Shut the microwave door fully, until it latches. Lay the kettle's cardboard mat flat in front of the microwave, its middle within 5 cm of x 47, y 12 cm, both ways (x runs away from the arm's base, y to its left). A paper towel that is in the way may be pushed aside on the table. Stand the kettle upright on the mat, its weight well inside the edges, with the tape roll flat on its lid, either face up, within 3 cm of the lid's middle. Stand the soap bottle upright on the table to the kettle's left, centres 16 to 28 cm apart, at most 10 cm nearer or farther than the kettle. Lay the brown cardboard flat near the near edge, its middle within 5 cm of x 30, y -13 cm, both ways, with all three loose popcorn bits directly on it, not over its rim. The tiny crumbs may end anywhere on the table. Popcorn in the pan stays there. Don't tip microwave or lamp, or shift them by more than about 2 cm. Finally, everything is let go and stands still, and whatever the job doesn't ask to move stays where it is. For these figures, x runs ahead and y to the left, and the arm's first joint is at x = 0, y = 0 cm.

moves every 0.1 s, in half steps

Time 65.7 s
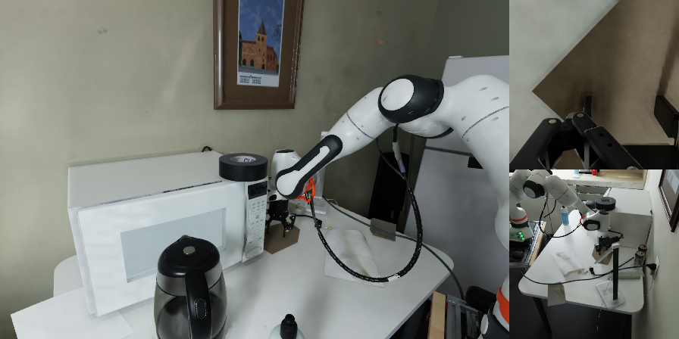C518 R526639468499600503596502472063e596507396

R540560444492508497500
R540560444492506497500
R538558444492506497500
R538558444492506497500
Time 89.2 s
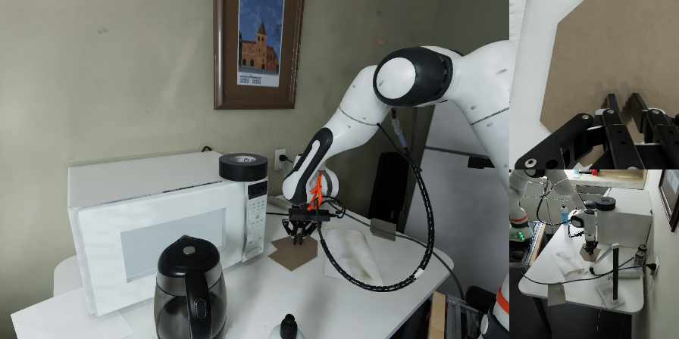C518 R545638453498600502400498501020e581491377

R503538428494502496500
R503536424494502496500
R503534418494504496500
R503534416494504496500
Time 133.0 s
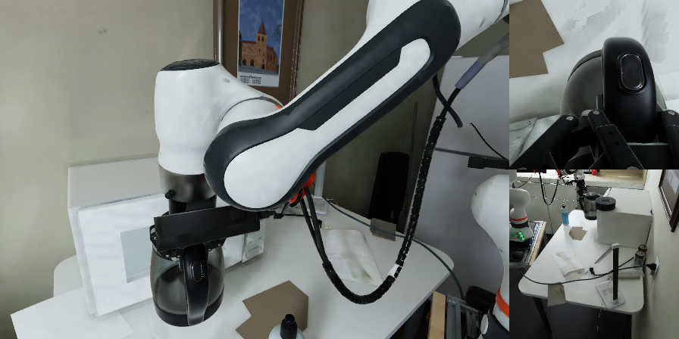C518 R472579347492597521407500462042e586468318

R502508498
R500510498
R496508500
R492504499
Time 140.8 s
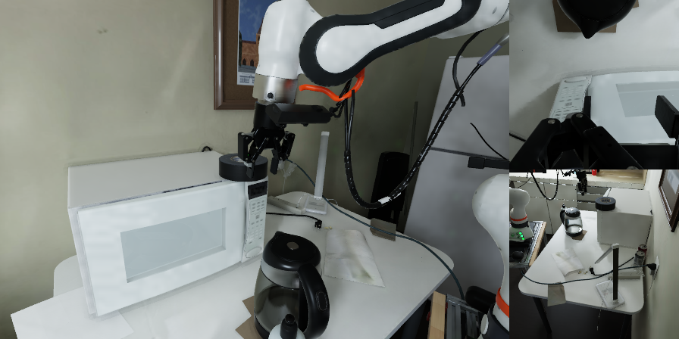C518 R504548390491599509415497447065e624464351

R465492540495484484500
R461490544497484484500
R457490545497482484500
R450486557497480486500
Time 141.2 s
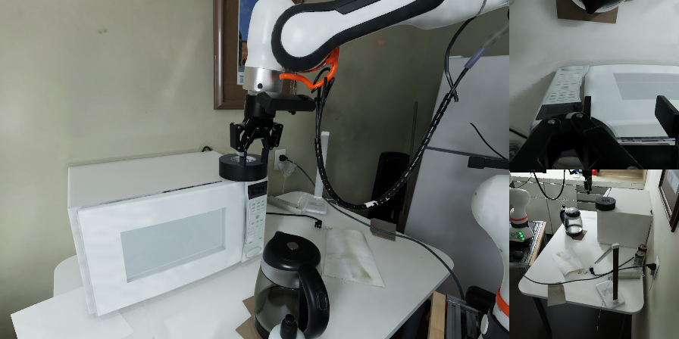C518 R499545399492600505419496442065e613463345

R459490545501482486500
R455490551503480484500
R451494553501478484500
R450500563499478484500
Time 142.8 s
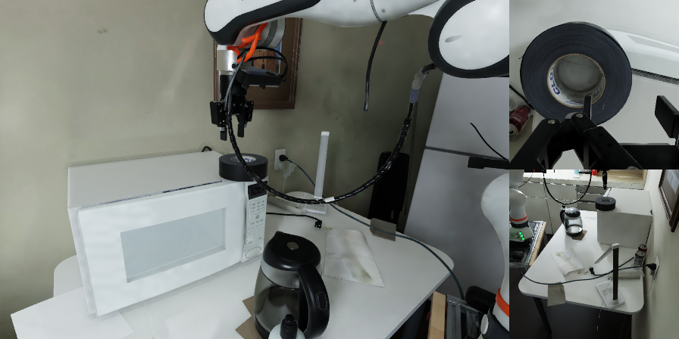C518 R484534423498600505433502426065e573476336

R480546497490492495500
R482548493488492495500
R485548489488494495500
R487548489488494495500
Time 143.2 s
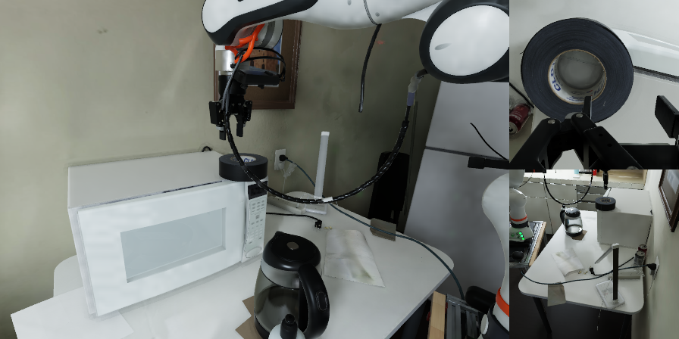C518 R484534424499600504434502425065e571477337

R487546489490494495500
R488542493492496497500
R492530497496498498500
R496514498
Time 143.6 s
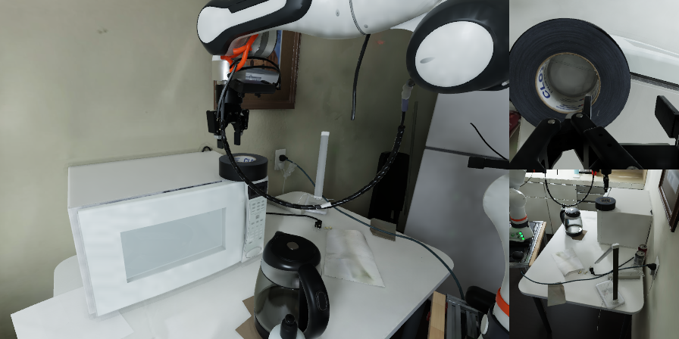C518 R482540423501600501435501424065e568480338

hold
R500490496
R502490496
R502494496
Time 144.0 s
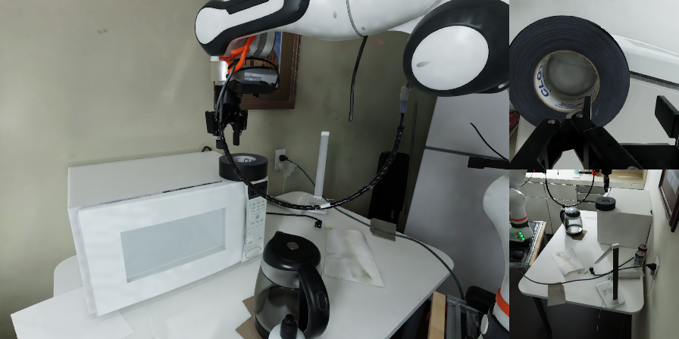C518 R482540423501600501436501424065e568480338

R504496496
R504498496
R504498496
R504498496
R504500496
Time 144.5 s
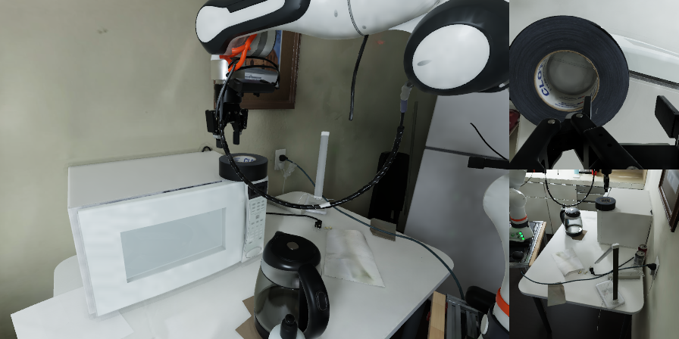C518 R482539423500600501436501424065e568480338

R504502496
R504504498
R502504498
R502504498
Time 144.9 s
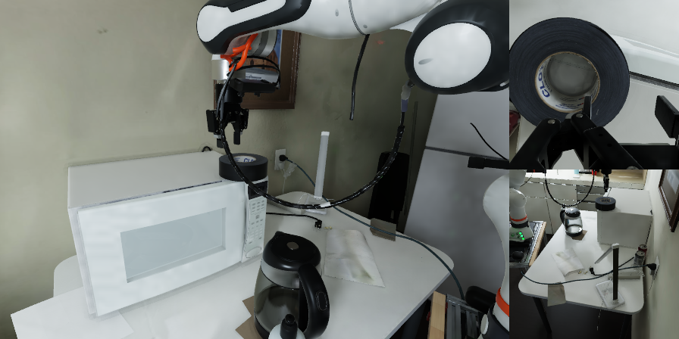C518 R482540423500600500435500424065e568480338

hold
hold
hold
hold
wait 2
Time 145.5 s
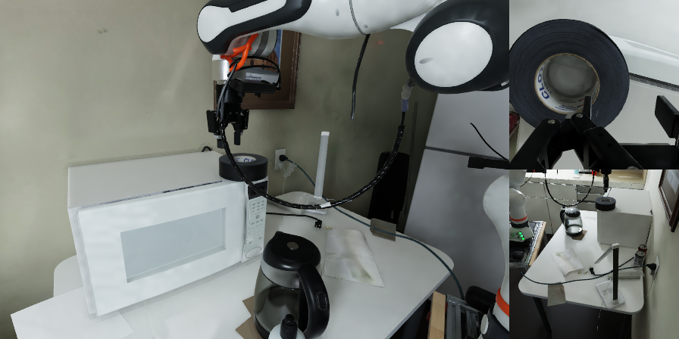C518 R482540423500600500435500424065e568480338

hold
hold
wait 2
R502520504
R504542506
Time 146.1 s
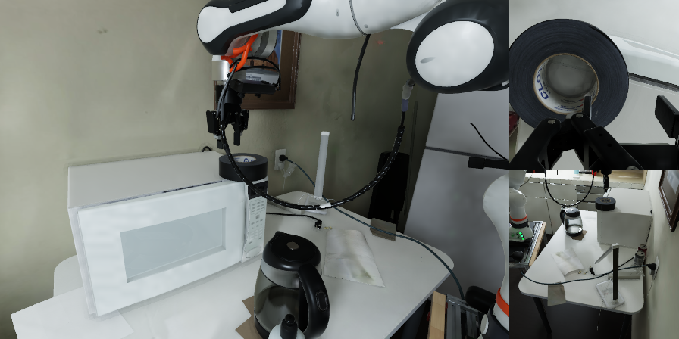C518 R482541423500600500435500424065e568479338

R506558506
R506564504
R506562502
R504556502
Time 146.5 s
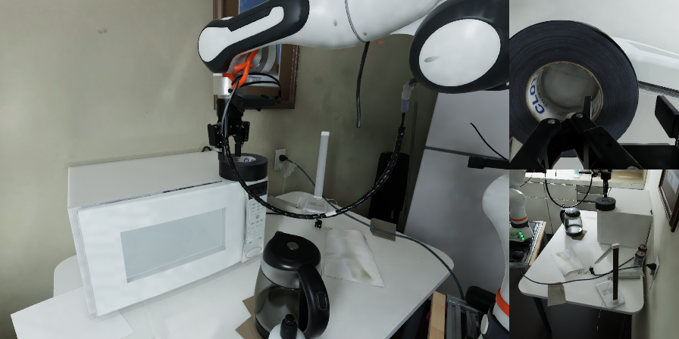C518 R483550423500600500434500425065e568479337

R502552502
R500550504
R500540506
R500532506
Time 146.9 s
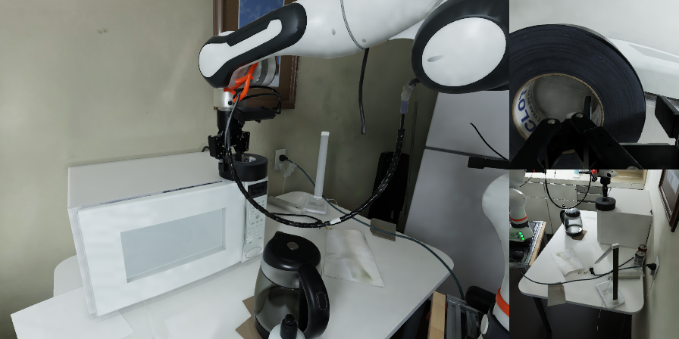C518 R483557422500600500434500425065e568480336

R499520508500496500460
R497510508500496500460
R497504510500496500460
R495502510500496502460
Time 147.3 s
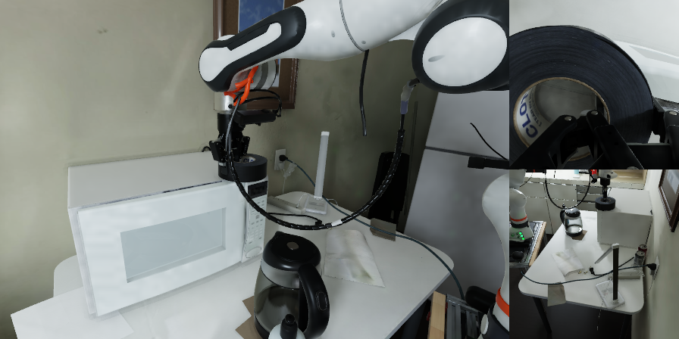C518 R484558422501600500434500425044e568480336

R495502510500496500460
R495502510500496500460
R495502510500496500460
R495502510
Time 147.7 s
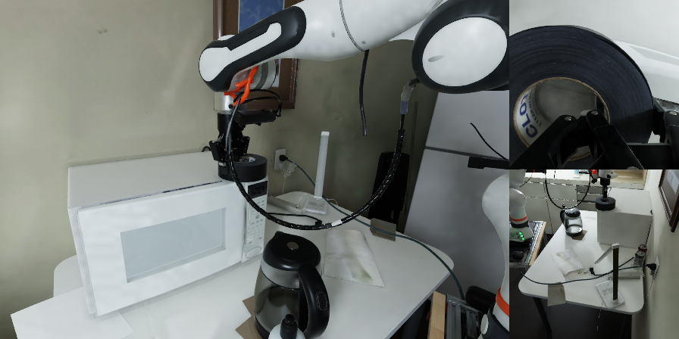C518 R484558422501600500435500424044e568480336

R495502510
R495502508
R495502508
R497482508
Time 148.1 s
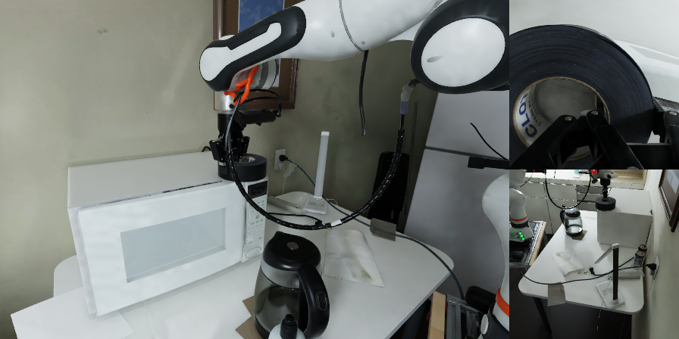C518 R483558423500600499435499424044e568480337

R498460506
R498436506
R498414502
R498418502
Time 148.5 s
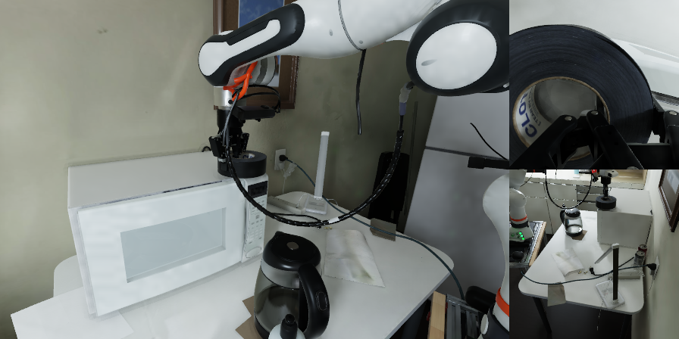C518 R483554423500600499436499424044e567480337

R500434500
R504452498
R506462498
R506466498
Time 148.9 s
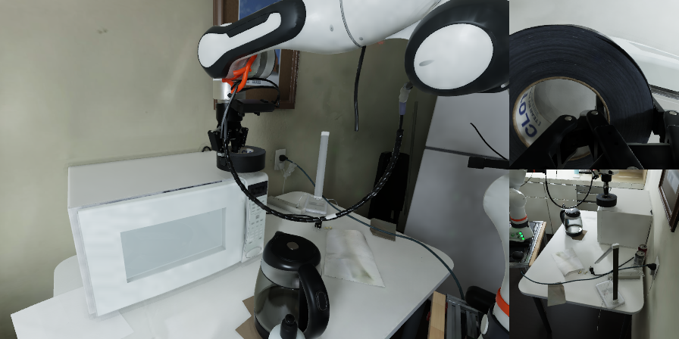C518 R482551424500600499436499423044e567480338

R506466498
R506468498
R506474498
R508484499
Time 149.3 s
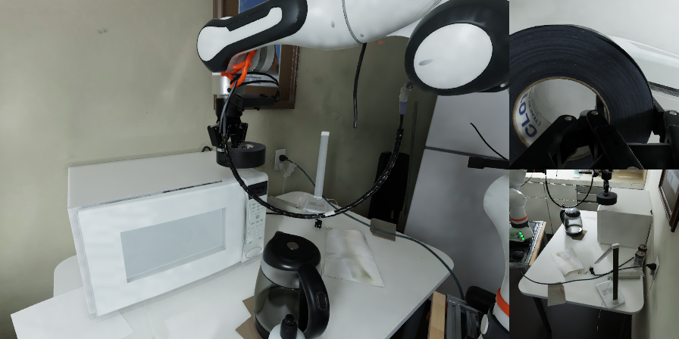C518 R482548424501600500436500423044e568480338

R506492498
R504498498
R502502496
R502504496
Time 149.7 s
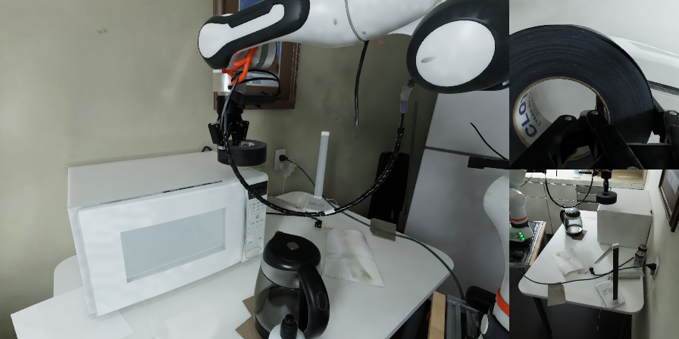C518 R483547424501600500435500424044e568479338

R500504496
R514506469
R526508442
R524508441
R529508428
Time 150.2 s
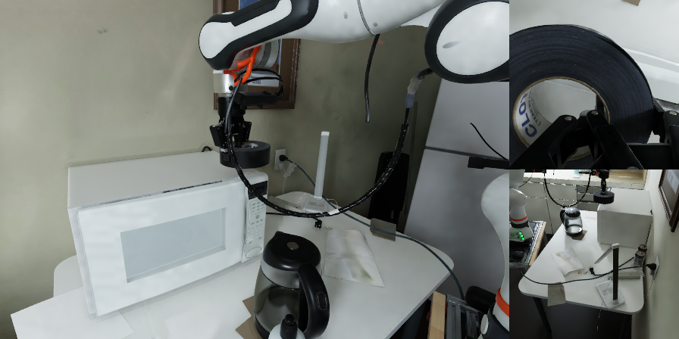C518 R486547418503600500435503424044e572476335

R533510422499500508490
R540514412499500508490
R531512428497500508490
R531516422495498508490
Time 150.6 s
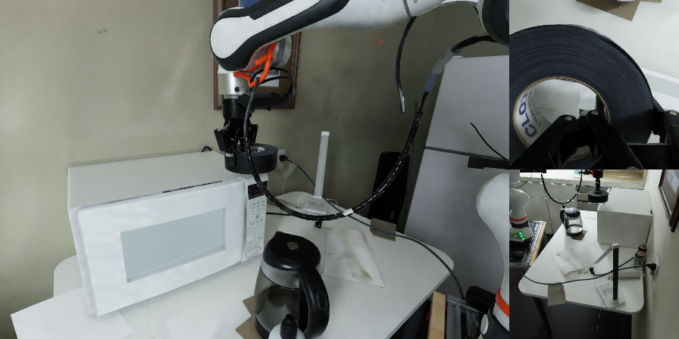C518 R490548408504600501434504425044e582470331

R533516422495498508490
R538518414497498508490
R525514429497498510490
R525516421495498512490
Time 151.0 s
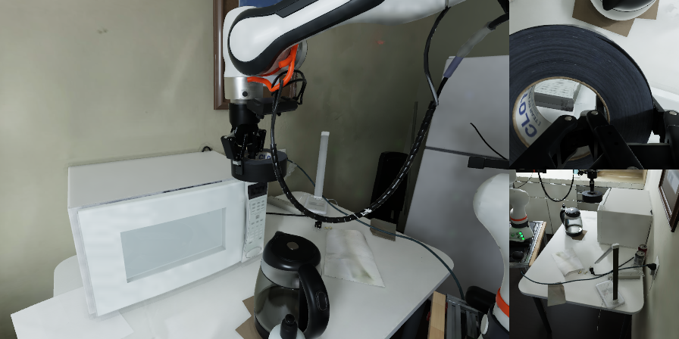C518 R496550398505600502434505425044e594465333

R527518420495498512490
R532520410495498510490
R519514425493498510490
R517516419493498512490
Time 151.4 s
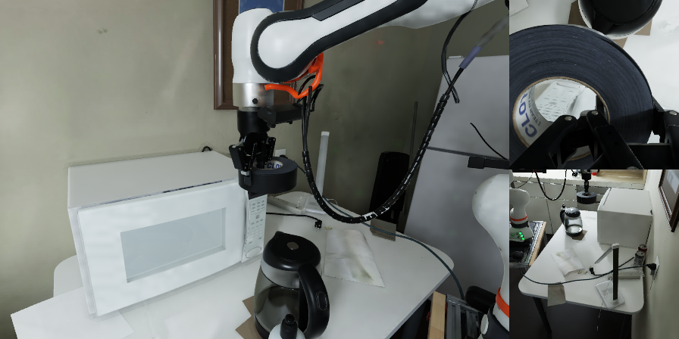C518 R501553389505600502434504425044e606463339

R519518417495498512490
R524524409497498510490
R517518427497498510490
R519520427495498510490
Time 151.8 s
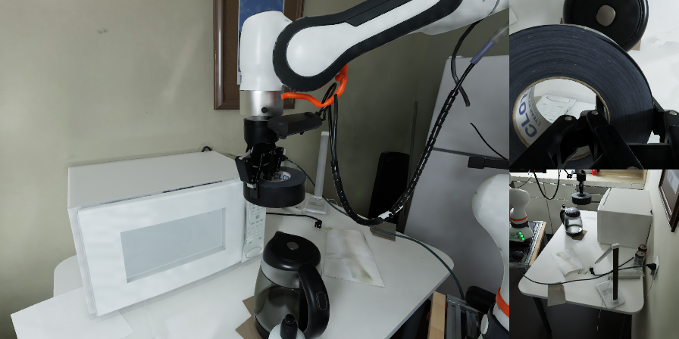C518 R505557378503600501435503424044e615463344

R523524429497498508490
R529532422497500508490
R522524437498500506490
R522534437498500506490
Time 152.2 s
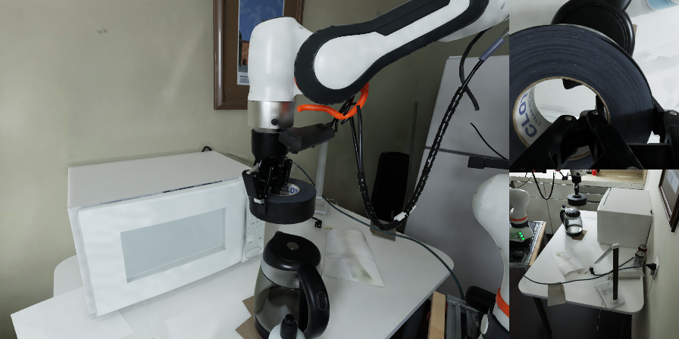C518 R509561368503600501435502424044e621463347

R522540443498500506490
R522546445500500506490
R519550453500500506490
R514548463500500506490
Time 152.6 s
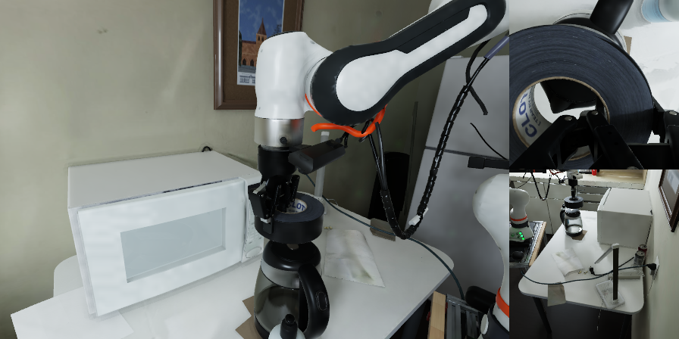C518 R512568361503600501435502424044e623463347

R510542475500500506490
R505526484
R501522492
R498518496
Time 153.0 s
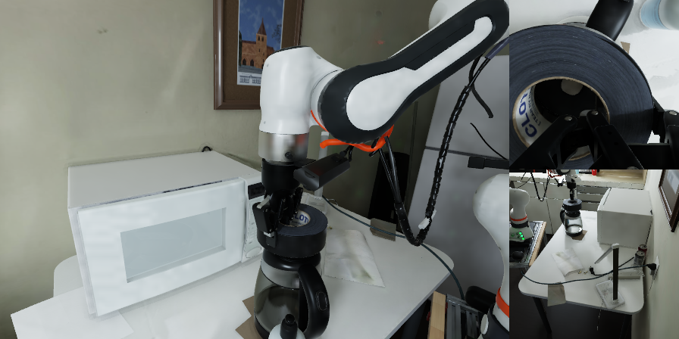C518 R513573359502600500435501424044e624463347

R498520498
R498522498
R498524500
R496524502
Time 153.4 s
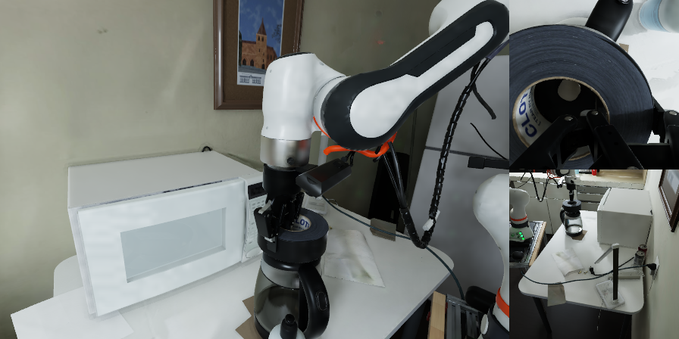C518 R514576358501600500435500424044e623463347

R496524504
R494520506500502502519
R494516506500502502519
R494510506500502502519
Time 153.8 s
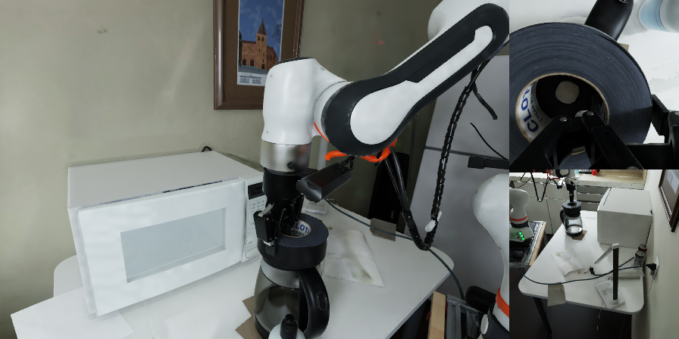C518 R513577357500600500435500424055e623463347

R496510506500502500512
R498512504
R500514504
R500514504
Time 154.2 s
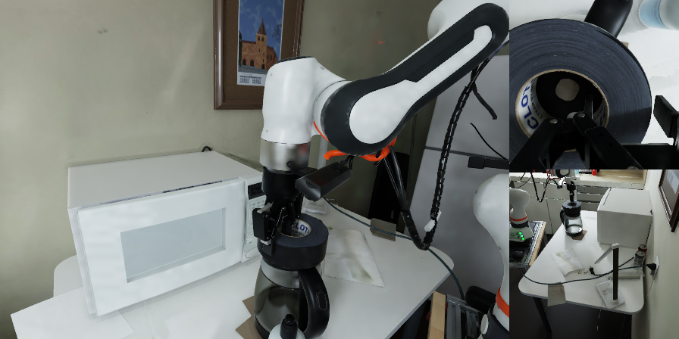C518 R513577358500600500435500424062e623463347

R500514502
R500512498
R500508496
R500504496
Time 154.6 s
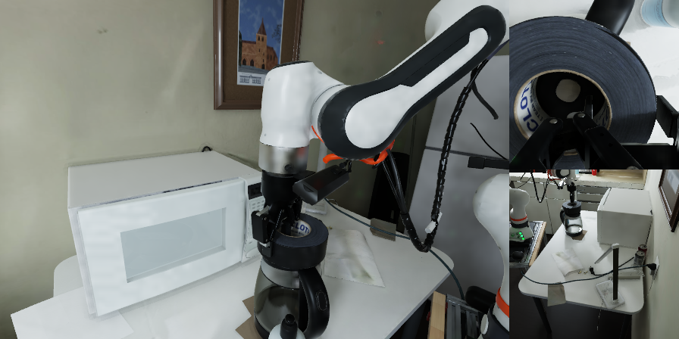C518 R513578359501600501434501425062e621463345

R500500496
hold
hold
hold
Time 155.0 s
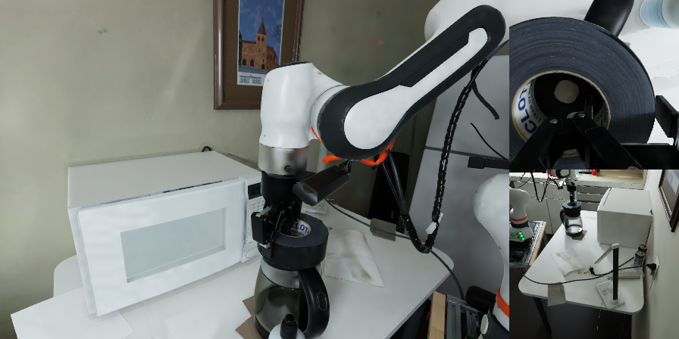C518 R513579358501600500434501424062e621463345

hold
R502466500
R502436498
R516402507
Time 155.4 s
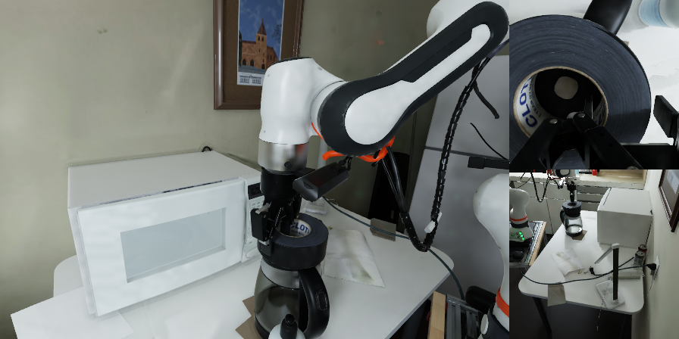C518 R512575358500600501435501424062e623463345

R531380516498498500500
R556398534498496500500
R577424547500492498500
R593452556500490498500
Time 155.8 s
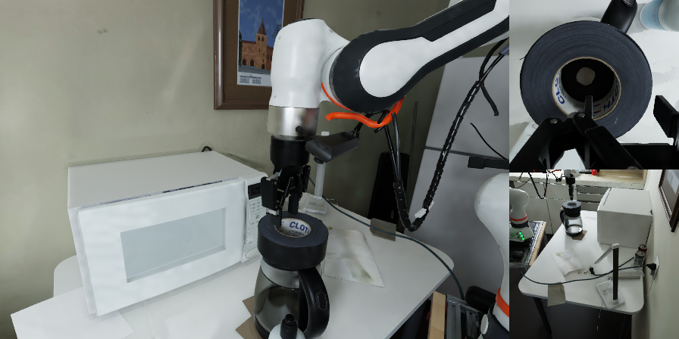C518 R518562362500600499437500423062e633465348

R576474541500492498500
R580486535500492498500
R584494535502490496500
R593496544502488496500
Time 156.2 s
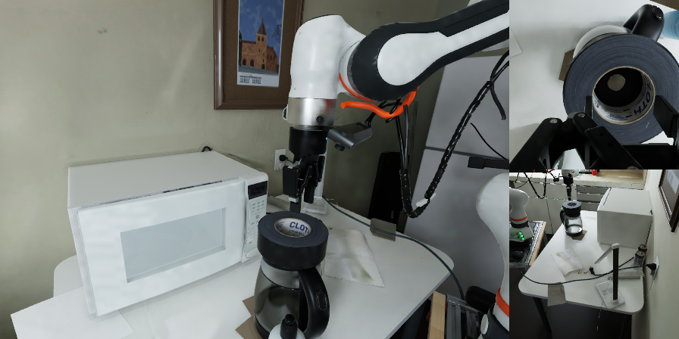C518 R528559369501600498440500420062e643468351

R576496535502490498500
R578504537500490498500
R582510539500490498500
R589518548502488496500
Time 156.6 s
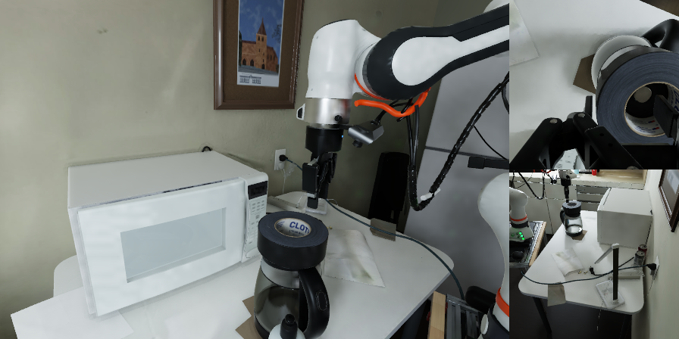C518 R538560375502600498443500418062e652471351

R574516537502492498500
R574524539500492498505
R576532541500490498505
R581540547500488496500
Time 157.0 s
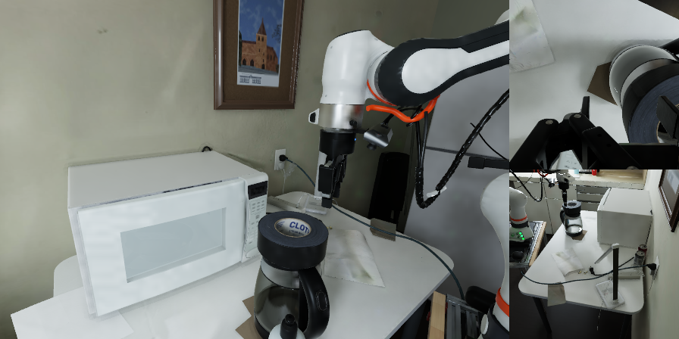C518 R547562381503600499447501415067e659475349

R566532536500492498500
R566536536498492498500
R568540538500492498500
R575550547500490498500
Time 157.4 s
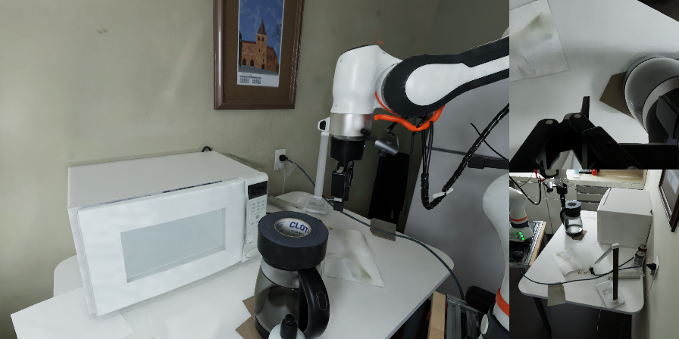C518 R556567388505600498450501413067e664477348

R560542536500492498500
R558544536500492500500
R556548540500492500500
R559558546500492500500
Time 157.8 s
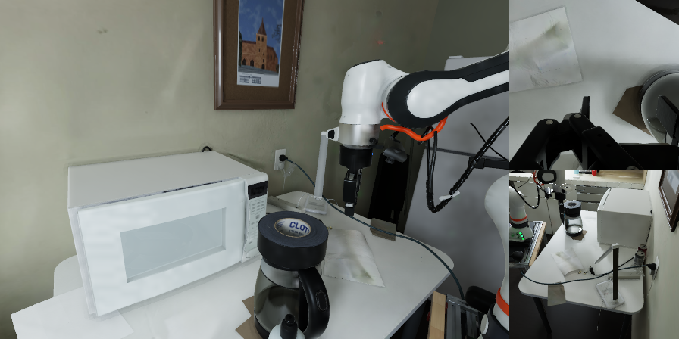C518 R565573394507600497453501412067e668479346

R546548537500494502500
R546552537500494502500
R548554539502492502500
R555564546502492500500
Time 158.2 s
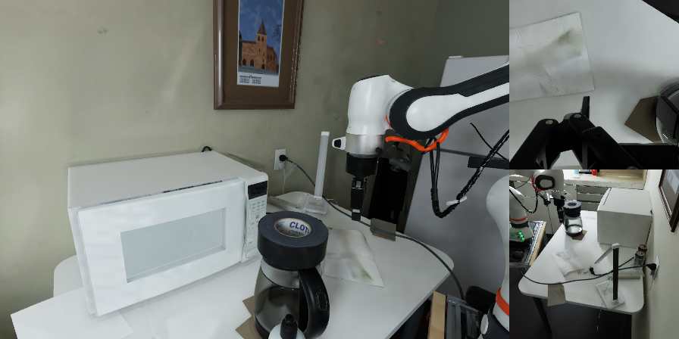C518 R572580399507600497456500410067e670480345

R546552537502494500500
R548556537502492500500
R549558541502492498500
R557568548502490498500
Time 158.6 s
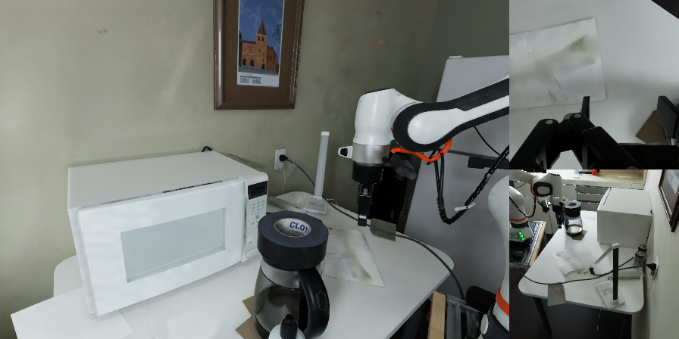C518 R579587405506600497459499409067e671481344

R546556539502492496500
R549558541502492496505
R551560545502492496505
R559566554502490494500
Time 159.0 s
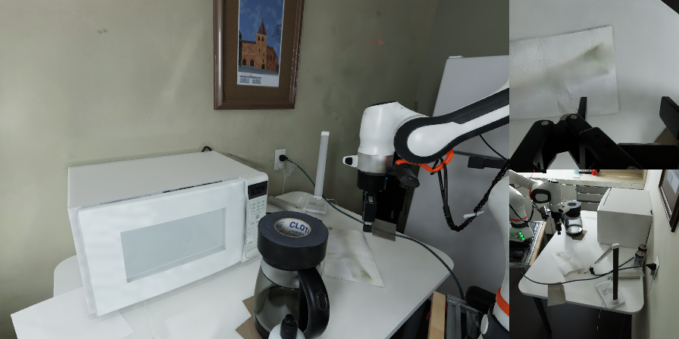C518 R586595409506600496463499407072e671481345

R549554545502492494500e490500523
R551552549502492494500e490502527
R551554555502492494500
R554562562502490494500
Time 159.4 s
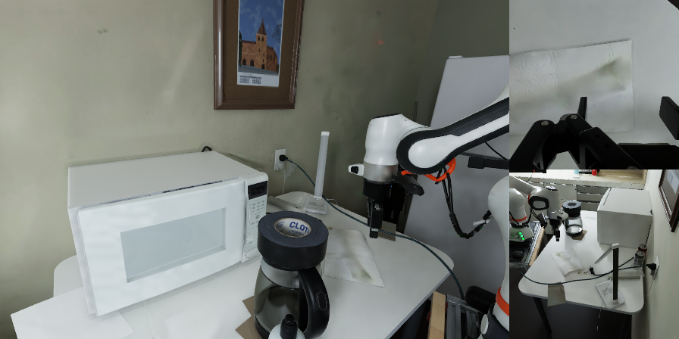C518 R594602415507600496466498406072e670482347

R545552553502492494500
R545552553502492494500
R548554557504490494500
R556562562505490492500
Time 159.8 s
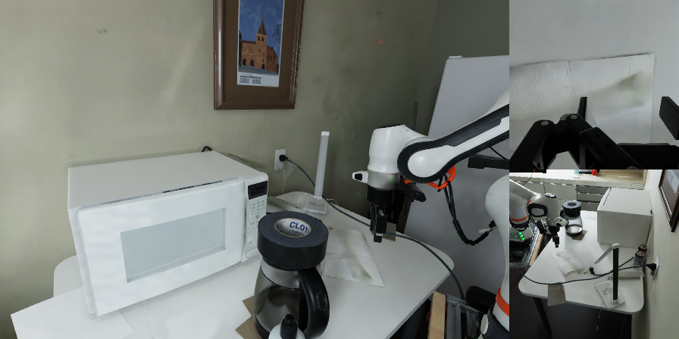C518 R601609420507600496469498405072e670483351

R547550551503492492500
R547552553502492494500
R550554557502490494500
R558564564502488494500
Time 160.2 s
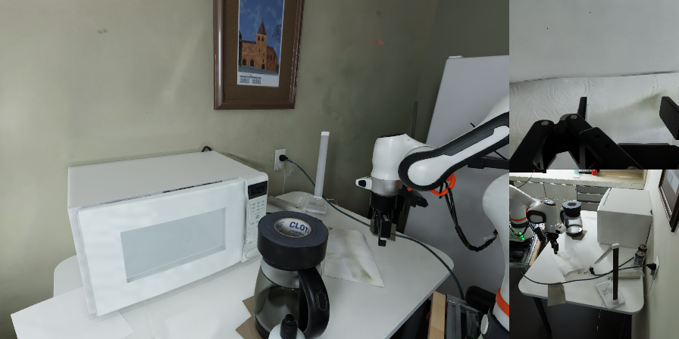C518 R608616426509600496472498404072e670485355

R545552551502490494500
R541558551502492496500
R539564551502490496500
R541570553502490498500
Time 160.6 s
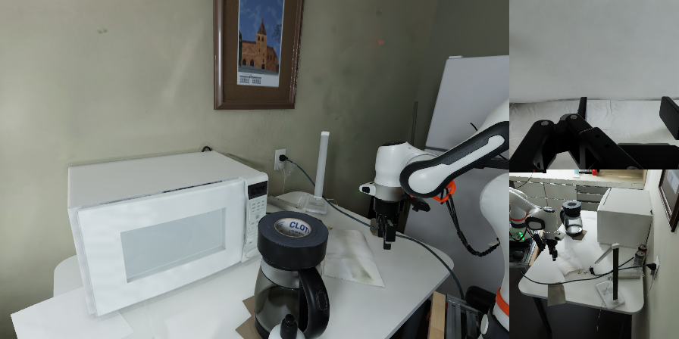C518 R616623432512599497476500403072e670488360

R529582544500492500500
R516592535
R502584524
R493572520
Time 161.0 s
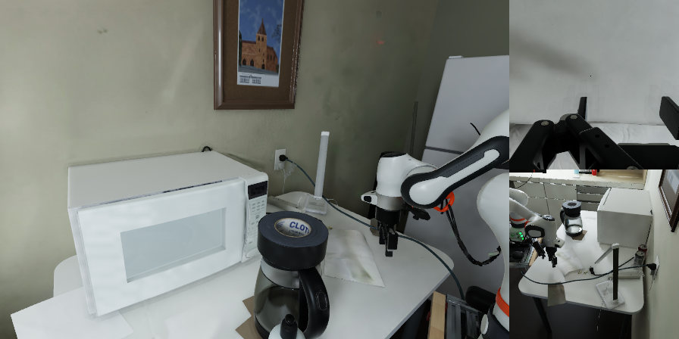C518 R620633435512599496479499402072e673494365

R491556517
R493546518
R487536517
R481528519
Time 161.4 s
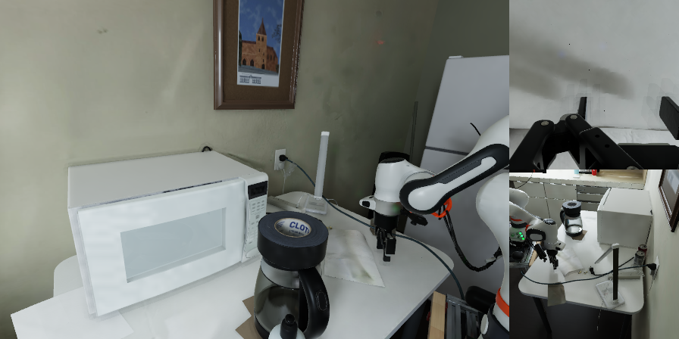C518 R619637435510599496480498402072e674498368

R473524520504504496500
R471520520504504496500
R469520514504506496500
R467520508502508496500
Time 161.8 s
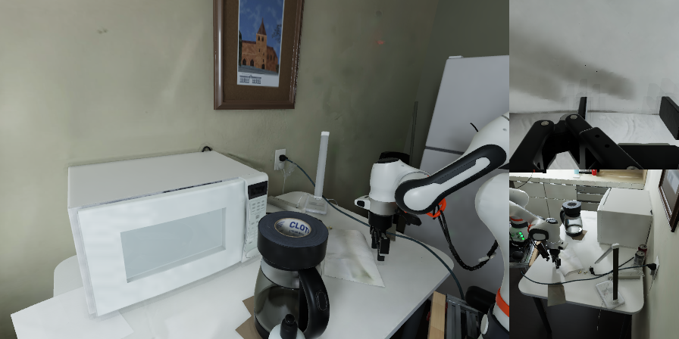C518 R614637436510599496480498402072e673499371

R464520496502514496500
R461520487502518496500
R455520479502522494500
R454518471502522494500
